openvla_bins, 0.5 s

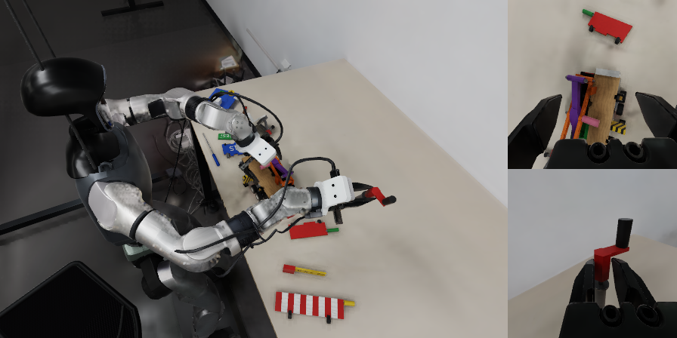R 236 50 632, 99 -9 9, 11 95 -27, 17. L 38 -1 835, 50 63 60, -72 69 -11, 82. Camera 792, 0 -64 -77

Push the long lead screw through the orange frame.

128 167 156 161 102 159 0 128 128 128 128 128 128 255
